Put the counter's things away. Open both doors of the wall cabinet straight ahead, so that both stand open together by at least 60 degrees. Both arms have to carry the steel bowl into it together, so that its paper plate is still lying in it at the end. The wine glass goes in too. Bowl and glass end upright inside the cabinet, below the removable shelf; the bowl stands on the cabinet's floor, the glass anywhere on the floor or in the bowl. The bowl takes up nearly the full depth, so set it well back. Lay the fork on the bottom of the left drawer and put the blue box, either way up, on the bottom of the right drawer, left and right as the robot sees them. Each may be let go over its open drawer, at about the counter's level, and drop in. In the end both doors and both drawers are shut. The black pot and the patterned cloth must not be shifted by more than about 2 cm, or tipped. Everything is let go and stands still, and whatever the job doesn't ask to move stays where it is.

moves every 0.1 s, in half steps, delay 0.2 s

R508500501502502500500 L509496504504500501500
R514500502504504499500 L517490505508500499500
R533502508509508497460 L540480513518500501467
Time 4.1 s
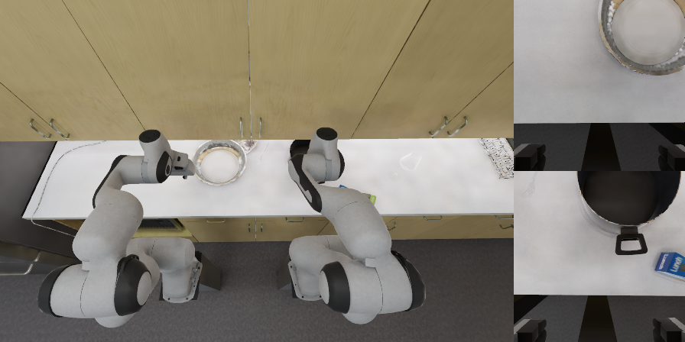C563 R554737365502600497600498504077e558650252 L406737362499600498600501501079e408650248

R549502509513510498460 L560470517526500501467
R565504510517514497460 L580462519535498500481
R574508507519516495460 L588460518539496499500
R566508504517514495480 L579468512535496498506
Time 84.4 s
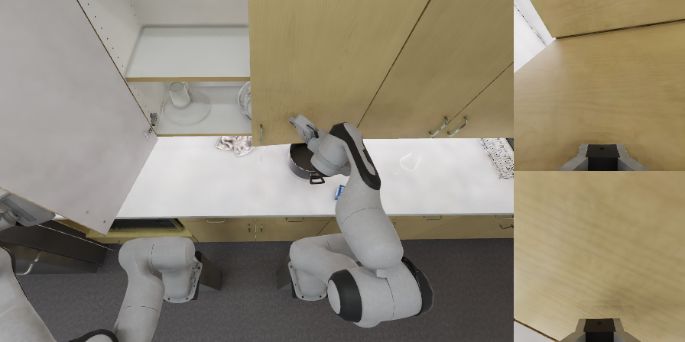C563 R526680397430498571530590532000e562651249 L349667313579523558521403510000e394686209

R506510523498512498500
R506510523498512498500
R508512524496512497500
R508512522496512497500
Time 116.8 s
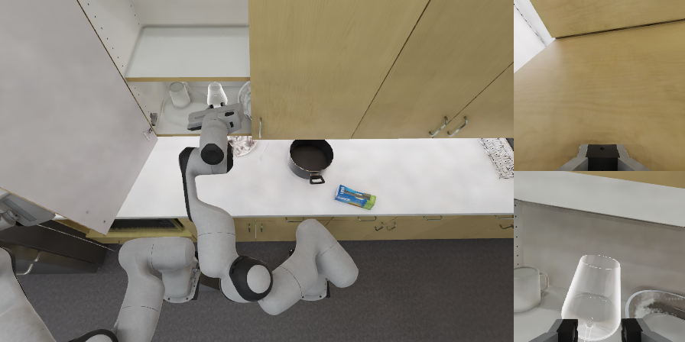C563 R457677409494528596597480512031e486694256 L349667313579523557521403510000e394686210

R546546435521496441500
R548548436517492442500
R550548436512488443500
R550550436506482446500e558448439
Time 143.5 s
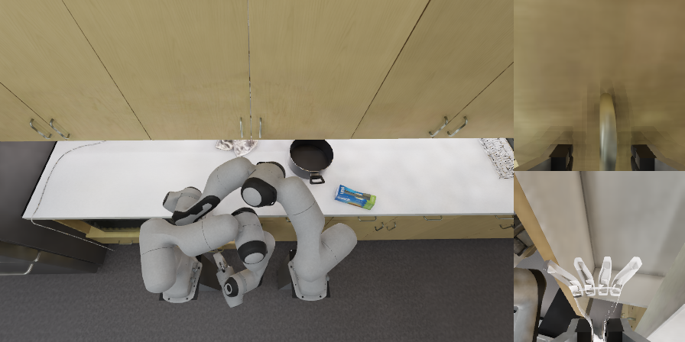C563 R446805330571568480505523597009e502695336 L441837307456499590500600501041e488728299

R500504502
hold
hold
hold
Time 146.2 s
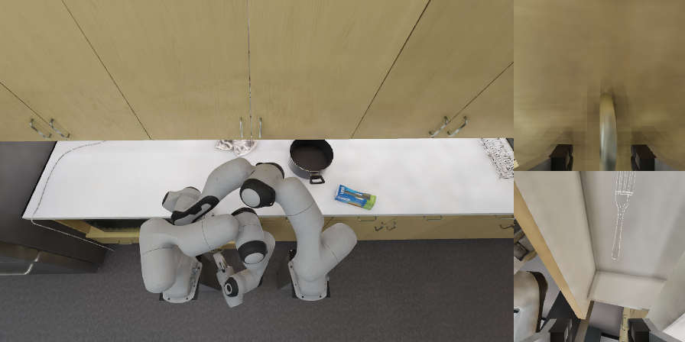C563 R445805330570568479505524597040e501696336 L441837307456499590500600501041e488728299

R562472517490510510500
R574466517487514514500
R583460515487516516500
R587458514487516518500
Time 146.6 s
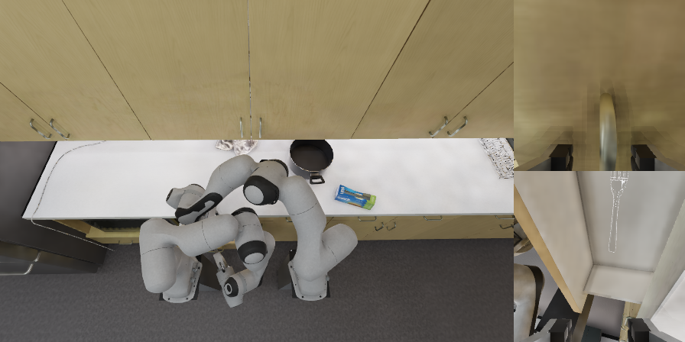C563 R450803333569568477506526596040e506692338 L441837307456499590500600501041e488728299

R592458510487514518500
R594460509487514518500
R577468502489512516500
R577470502489512516537
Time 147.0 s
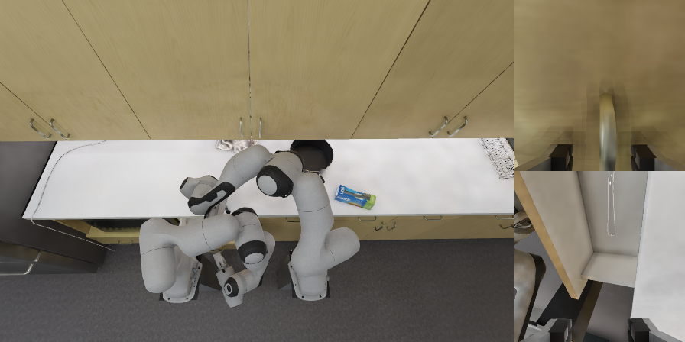C563 R462798338563571469511532594040e517682341 L441837307456499590500600501041e488728299

R579470500491512517537
R579470502491512517524e574432473
R585468503491514519500e575430465
R588468506492514519500 L500500502
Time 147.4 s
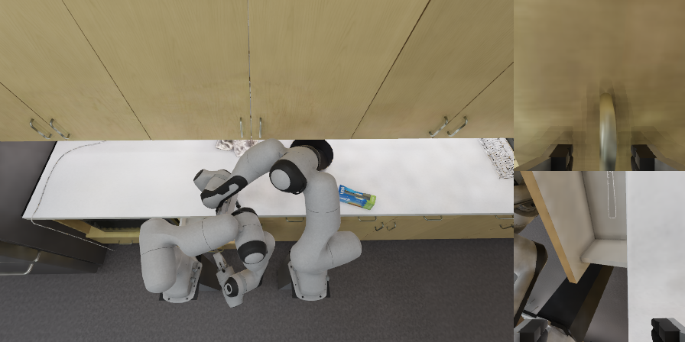C563 R474795341557573462513538592077e528674341 L441837307456499590500600501041e488728299

R592468507494514519500
R571474501498510514500
R571476499498510514500 L501500504
R571478499498510514500 L501500508
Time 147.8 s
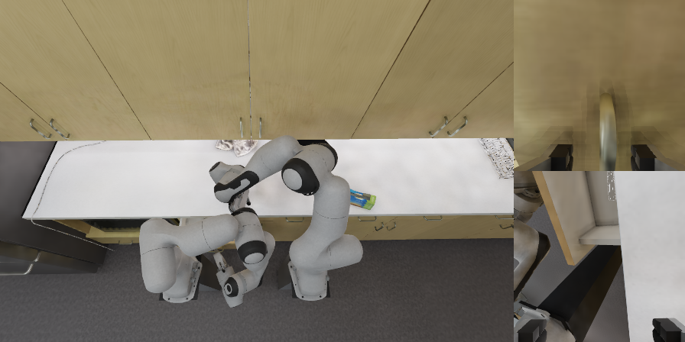C563 R487791344549575455516543589077e538666337 L441837307456499590500600501041e488728299

R581478500497510516500 L500500510
R567482500499508514500 L500500510
R573482501499508514500 L499500514
R575484501502510513500 L499500518
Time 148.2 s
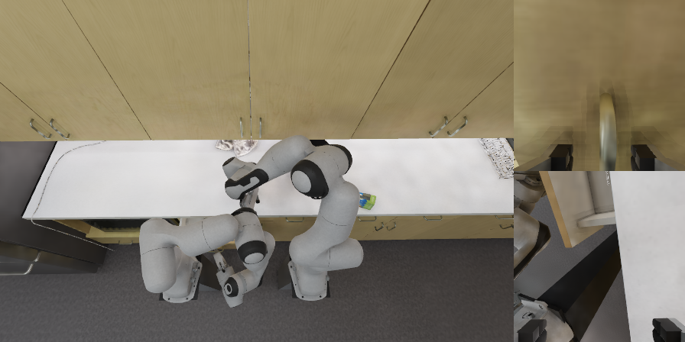C563 R496789346544576452517546587077e544661332 L441837307456499590500600501041e488728299

R583482501501510514500 L500500522
R565486500502508511500 L498500520
R569486500504508511500 L500498524
R573486501504508511500 L499498526498500500500
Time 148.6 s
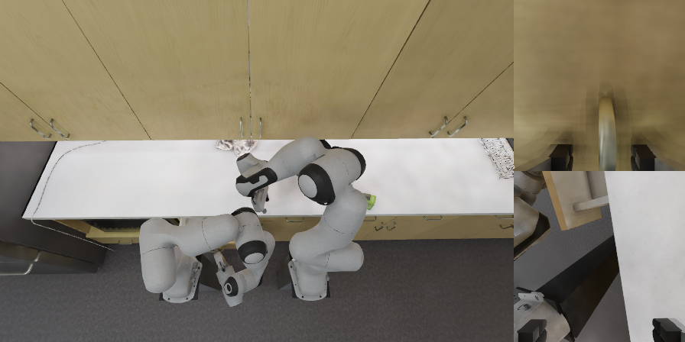C563 R510787348537578449518548586077e549655325 L441837308457499590500600501041e488728299

R583486503504508511500 L499498530
R565488500504506509500 L499498530
R571490503505508507500 L499498540500502500500e498486510
R573490503507508507500 L499498551e498484512
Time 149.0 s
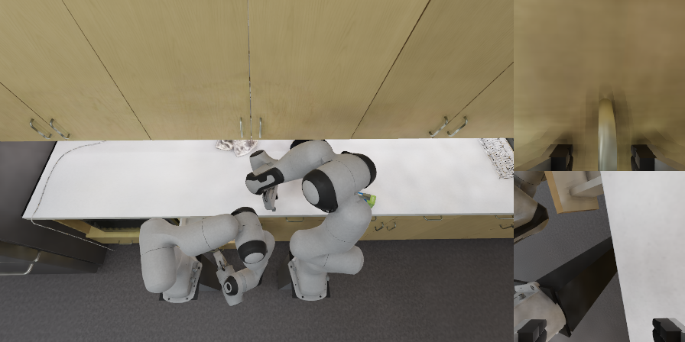C563 R521785350532580449518548586077e552651318 L441837309457499590500600501041e487728299

R584488505506508509500 L498498557
R566492504505508507500 L499498549
R571490503507508507500 L499500553500502502500
R573490503506508509500 L498500555
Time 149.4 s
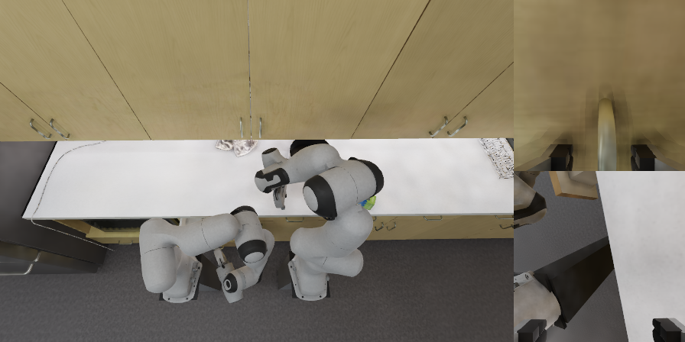C563 R532783352528581449519547586077e552648311 L441837313458498591500600502041e487727300

R577488504508508510500 L498500557
R586486505508510510500 L498500565498504500500
R592484507510512510500 L497500571
R581486504508510510500 L498500567500504500500
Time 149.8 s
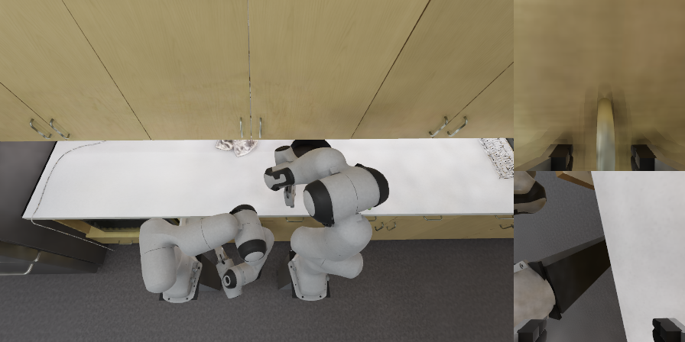C563 R542781354524584450520546587077e552646305 L441837318460497592499600503041e487727301

R581486504508510510500 L499500571
R583488503508510512500 L499500575500504500500
R573490503508510512500 L500500569
R577492502510510512500 L499502573500504500500
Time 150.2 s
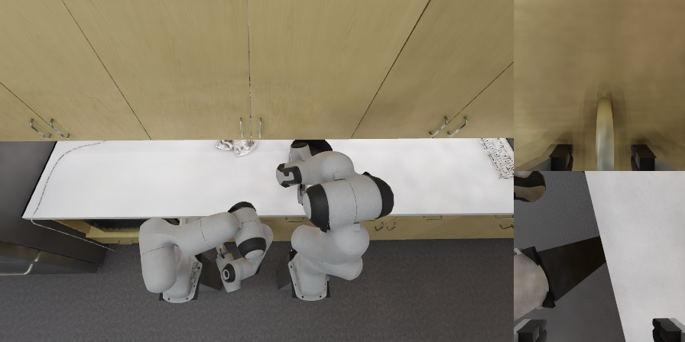C563 R555778356518586452522544587077e552645300 L441837326463496593498600504041e486726303

R581492504510512514500 L499502573
R571496503508510512500 L498502567500504500500
R577496504510512514500 L498502565
R581498504509512516500 L498502565498502500500
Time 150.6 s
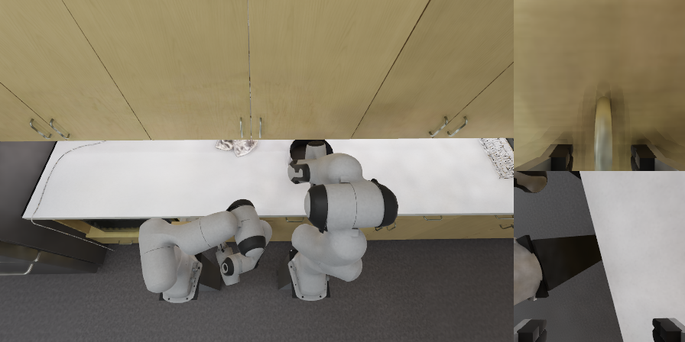C563 R568776357511589455523541588077e553644297 L441837334465495594498600505041e486726305

R574498505509510516500 L500502557498502500500
R580498508509510516500 L499502553
R581498513511512516500 L499500549
R581498515511512518500 L500500545498500500500
